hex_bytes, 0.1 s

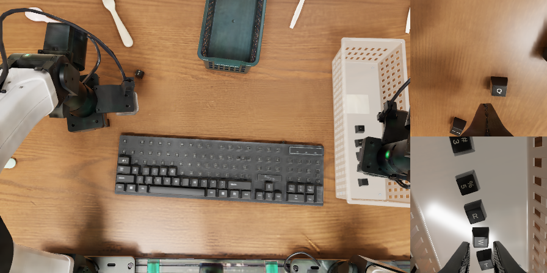R 322 673 88, 2 100 7, 98 -1 -20, 19. L -239 669 194, -2 100 7, 16 7 -98, 0. Camera 719, -2 98 21, 100 2 0

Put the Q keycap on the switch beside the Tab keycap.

800800800800800800CAB800800800800800800FFF
